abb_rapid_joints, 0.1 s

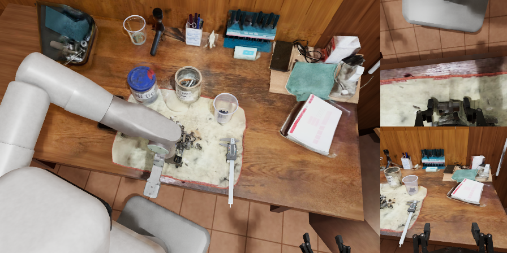R joints -45 15 69 -121 35 25 68, 252 -440 250, 90 35 -27, 36 -93 -2, 70. L joints -99 13 125 -98 -6 0 -57, 329 24 19, -1 -1 -100, -15 99 -1, 51. Camera 118 -151 949, 36 16 -92, 41 -91 0
T_ROB_R: MoveAbsJ [-44.6,15.4,69.3,-121.0,35.5,24.9,68.4], vmax, fine, tool0;
T_ROB_R: g_MoveTo 70.0;
T_ROB_L: MoveAbsJ [-99.4,13.3,125.2,-98.4,-5.6,0.2,-56.7], vmax, fine, tool0;
T_ROB_L: g_MoveTo 50.7;

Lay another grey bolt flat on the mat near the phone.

T_ROB_L: MoveAbsJ [-99.1,13.1,125.4,-98.5,-5.1,0.9,-56.3], vmax, fine, tool0;
T_ROB_L: g_MoveTo 44.7;
